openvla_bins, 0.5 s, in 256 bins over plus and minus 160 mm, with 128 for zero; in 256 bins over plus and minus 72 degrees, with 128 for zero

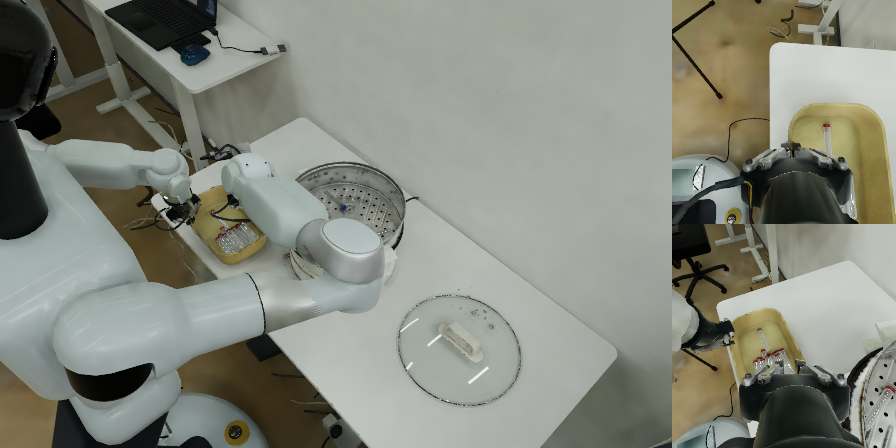R -224 -48 1332, -19 14 97, 96 -19 21, 20. L -399 1 1458, -6 41 91, 75 -59 31, 4. Camera 1153, 0 -65 -76

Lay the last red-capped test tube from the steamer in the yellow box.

208 105 71 112 143 170 61 128 128 128 128 128 128 0
